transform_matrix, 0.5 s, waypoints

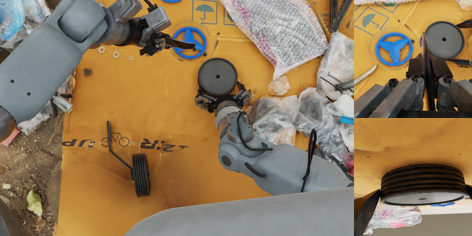R 483 -122 17, 76 0 -65, -1 100 -1, 101. L 550 -9 167, 11 -63 -77, -95 -31 11, 7. Camera 98 38 1170, 25 -3 -97, -12 -99 0
right matrix: -0.648 -0.009 0.761 0.483 -0.010 1.000 0.003 -0.122 -0.761 -0.006 -0.648 0.017; gripper: 0.101
left matrix: 0.305 -0.946 0.112 0.550 -0.717 -0.305 -0.627 -0.009 0.627 0.111 -0.771 0.167; gripper: 0.007

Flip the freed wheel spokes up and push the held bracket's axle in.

right matrix: -0.652 -0.056 0.757 0.481 -0.005 0.998 0.069 -0.114 -0.759 0.041 -0.650 0.057; gripper: 0.087
left matrix: 0.305 -0.946 0.112 0.550 -0.716 -0.305 -0.628 -0.009 0.628 0.111 -0.770 0.167; gripper: 0.000
